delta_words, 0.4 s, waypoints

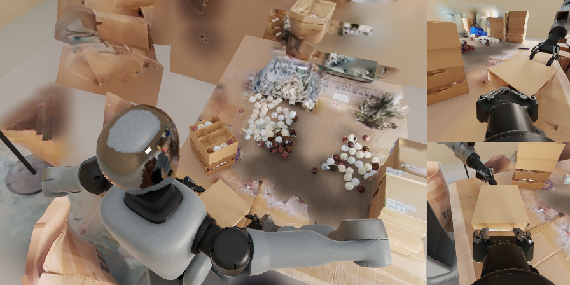R 113 1244 541, -51 66 55, 74 1 68, 71. L -40 1243 694, 89 45 -2, 1 -5 -100, 0. Camera 1273, 0 78 62, 100 0 0

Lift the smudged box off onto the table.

R left 5 up 1 away 3 tipaway 1 tipleft 1 close 1 L right 3 down 1 near 7 cw 1 tipright 1
